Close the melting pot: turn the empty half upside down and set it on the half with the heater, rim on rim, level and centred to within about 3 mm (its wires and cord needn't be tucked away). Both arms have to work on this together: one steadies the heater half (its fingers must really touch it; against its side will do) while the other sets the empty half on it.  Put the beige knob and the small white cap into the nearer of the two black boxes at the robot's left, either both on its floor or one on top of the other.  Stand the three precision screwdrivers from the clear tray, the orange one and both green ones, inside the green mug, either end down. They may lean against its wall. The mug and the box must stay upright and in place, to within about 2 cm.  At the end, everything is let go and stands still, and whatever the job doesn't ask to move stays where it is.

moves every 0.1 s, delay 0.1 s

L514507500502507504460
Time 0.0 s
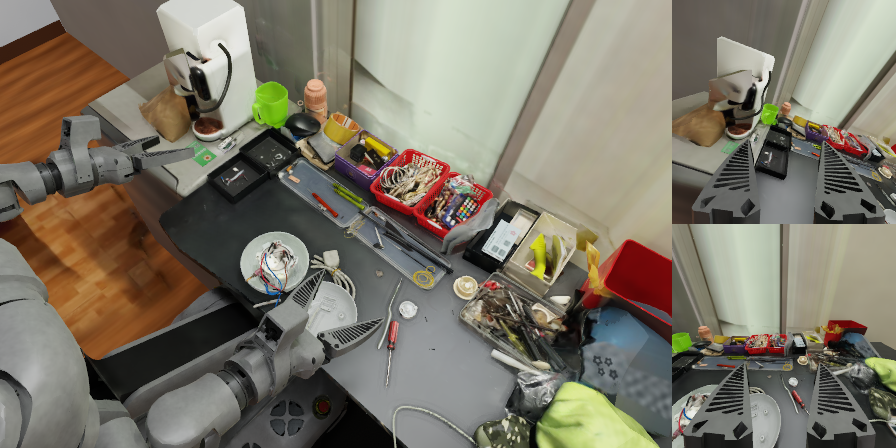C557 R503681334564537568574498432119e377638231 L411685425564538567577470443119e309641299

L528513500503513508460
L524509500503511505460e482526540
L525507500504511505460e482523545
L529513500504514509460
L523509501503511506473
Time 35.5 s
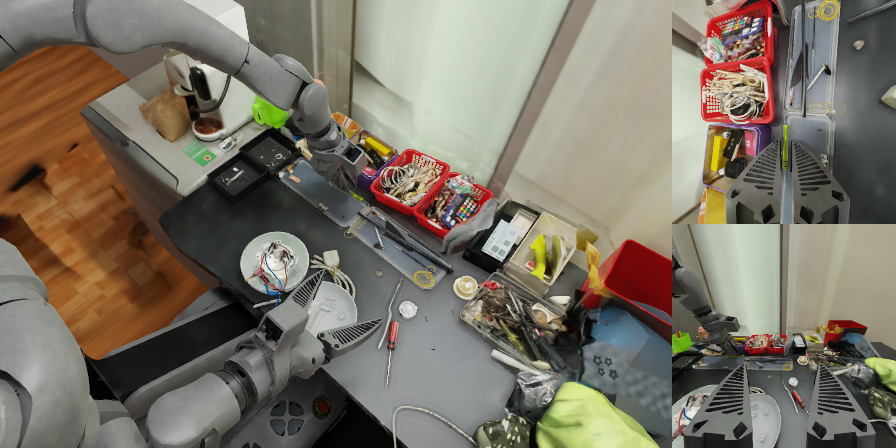C557 R503681334564537568574498432119e377638231 L506730431529595511439527426017e424592392

hold
hold
hold
L501503500500500501500
L501505500
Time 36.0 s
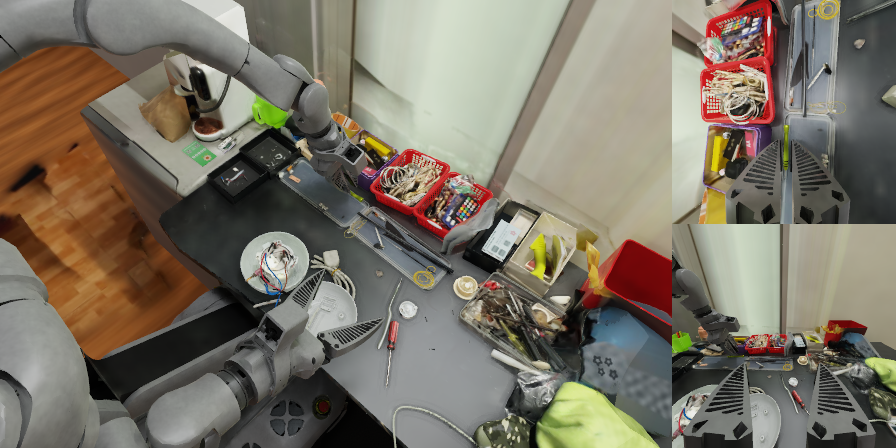C557 R503681334564537568574498432119e377638231 L506731431529595511438528426017e424593392

L501505501501499502500
L500506501
L501506501
L499506501500500502500
L500505501
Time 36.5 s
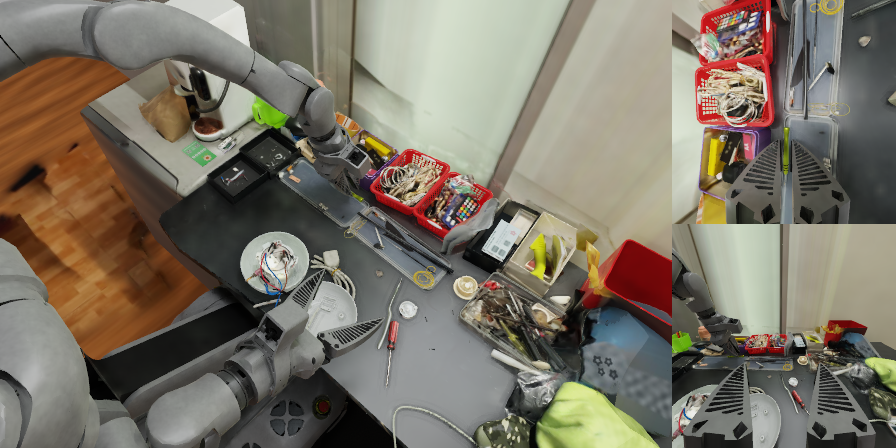C557 R503681334564537568574498432119e377638231 L507733431527596512438527426017e425597390

L501506501e500509501
L500506501e499509502
L498507502
L499506502500499501500
L500506501
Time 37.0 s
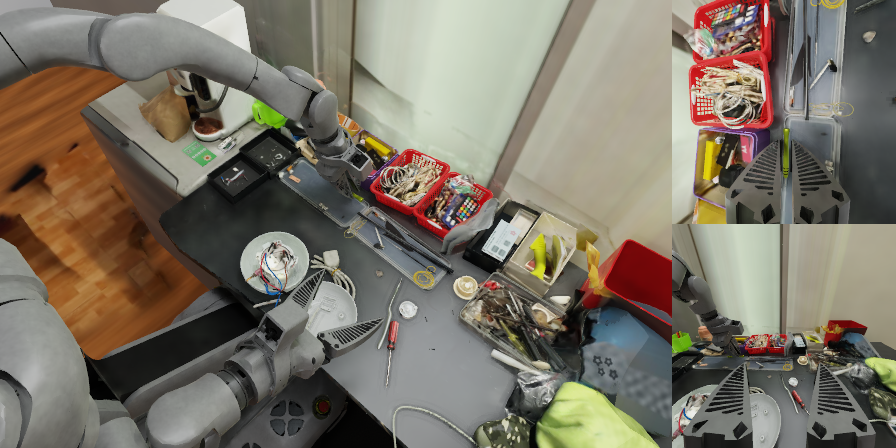C557 R503681334564537568574498432119e377638231 L508735432526596512438526426017e426601389

L500505501
L499504501
L500503501
L500503501e498503505
L500502501e498502506
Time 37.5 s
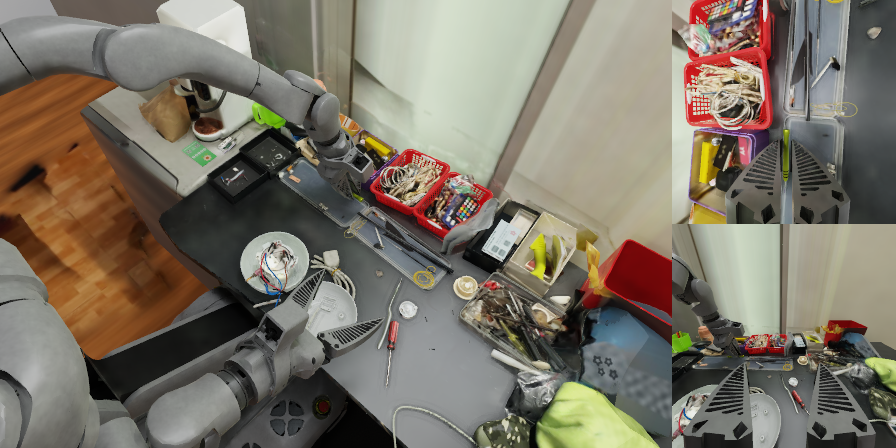C557 R503681334564537568574498432119e377638231 L509737431526596512437526427017e426604388

L496504502
L498502502
L500500500
hold
hold
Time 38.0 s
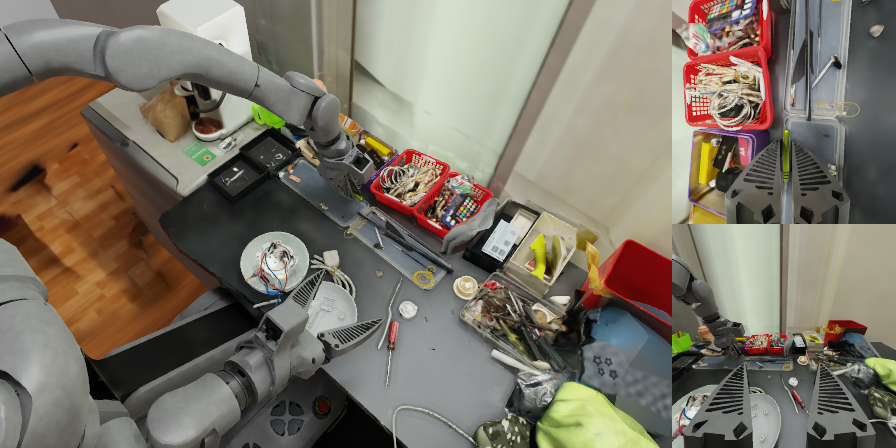C557 R503681334564537568574498432119e377638231 L508738432525596512438526426017e426605389

hold
L500500500500500500483
L500500500500500500483
L500500500500500500491
L500500500500500500491
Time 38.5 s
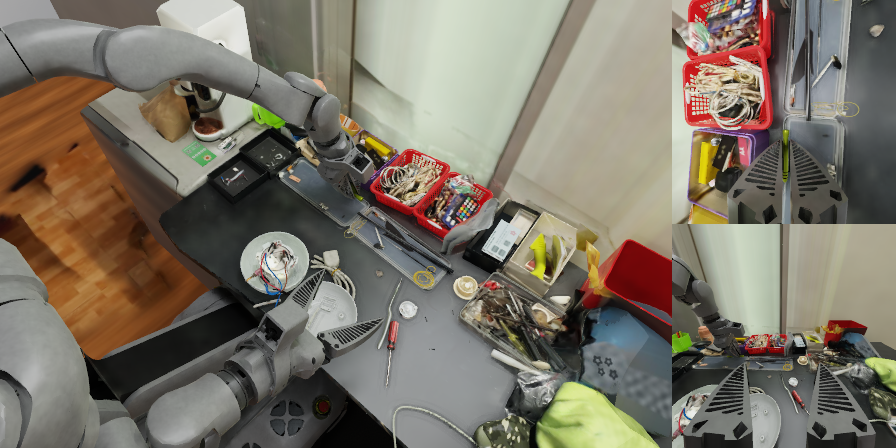C557 R503681334564537568574498432119e377638231 L508738432525596512438526426010e425603391

L500500500500500500491
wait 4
L493479498499497498491
L486459497499494496491
L484451506499489492491
L484457509498485490491
L481463509497483489491
L482465508497483489491e456471538
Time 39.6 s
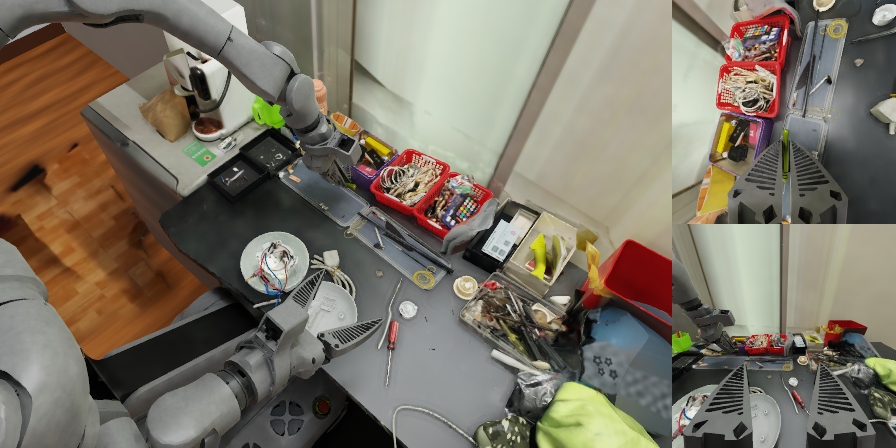C557 R503681334564537568574498432119e377638231 L502722430534593513454529416010e415583403

L483467511497484489491e456480535
L481472516498483490491
L485473521500483490491
L490474523501483489491
L492477528503483489491
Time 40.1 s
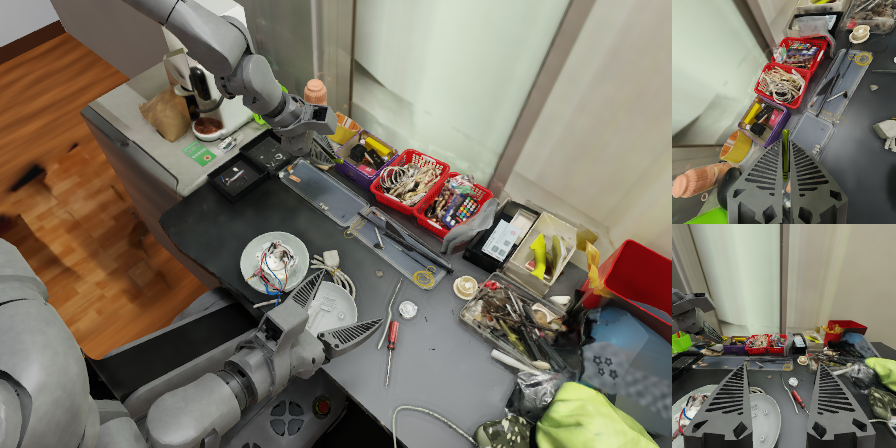C557 R503681334564537568574498432119e377638231 L494708437545586523485533407010e397573417

L493480530503483489491
L493481531503484490491e476509515
L492482532503483490491e477511515
L487487532503483490491
L487487530503483490491
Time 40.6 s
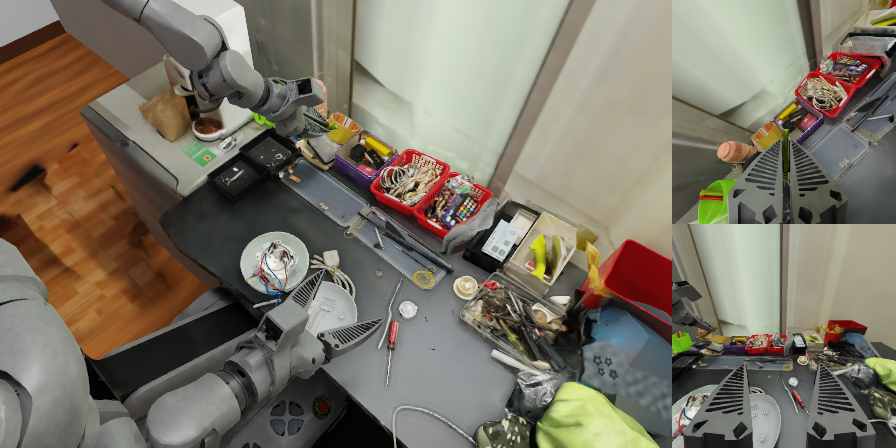C557 R503681334564537568574498432119e377638231 L490698452550575542518539410010e386576424

L487487529503483490491
L486488529503484489491
L483491529503484489491
L482491530504484489491
L480493529504484489491
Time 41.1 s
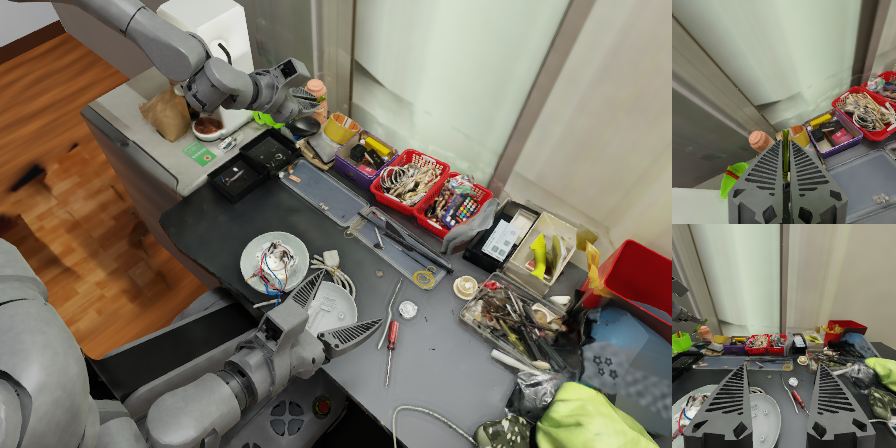C557 R503681334564537568574498432119e377638231 L484691467549563561549538422010e380580427

L478495528503484489491
L475497528503484488491
L483485528505485486491
L489477527506486485491
L486483526506486487491
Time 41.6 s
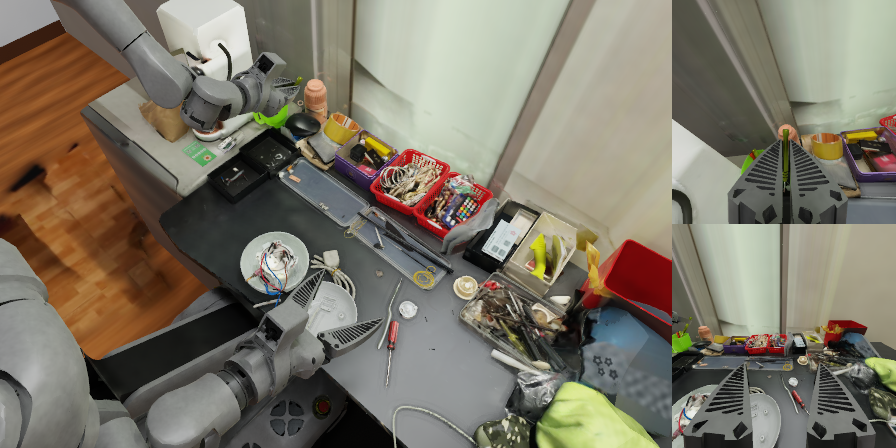C557 R503681334564537568574498432119e377638231 L470690481540550577576530442010e389580423

L482489526505486487491
L481490526505486487491
L475495527505485488491e525517486
L475495526505486488491
L478496525505486488491
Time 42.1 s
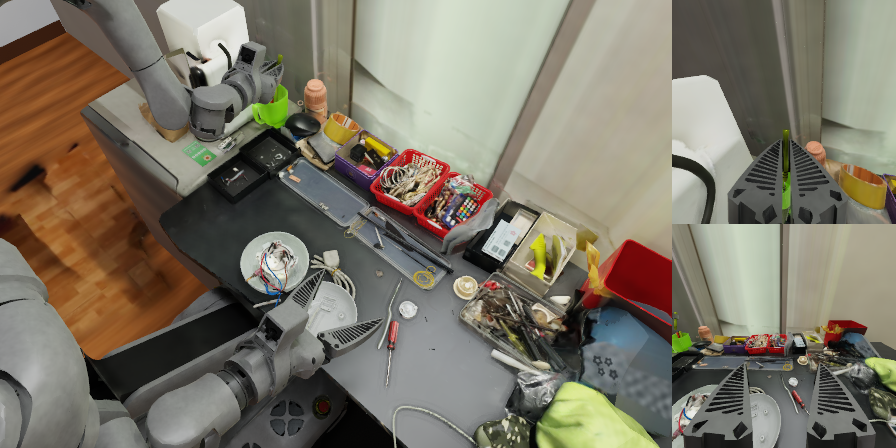C557 R503681334564537568574498432119e377638231 L460686495528535589593515465010e404584415

L472499528504485488491e511524495
L479514521504489491491
L486527514503492494491
L489528507501495497491
L493529503500497499491
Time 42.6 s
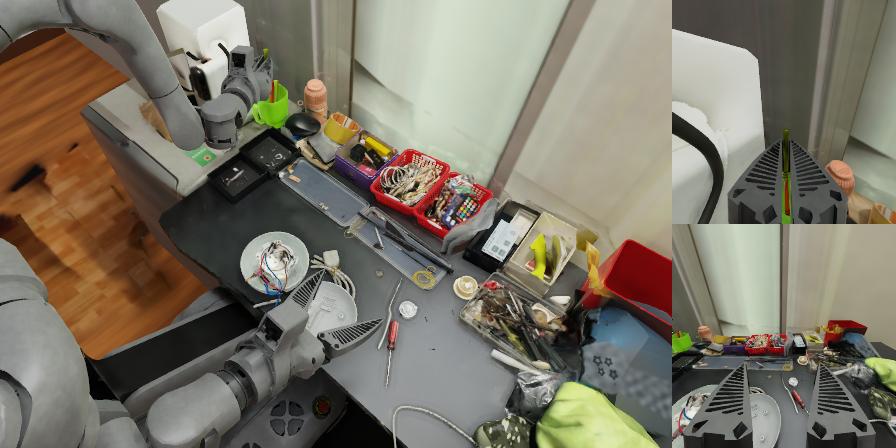C557 R503681334564537568574498432119e377638231 L451692505515526595599501484010e409600413

L496530502e506529492
L497530500e507528491
L499517499
L497513500
L497513502
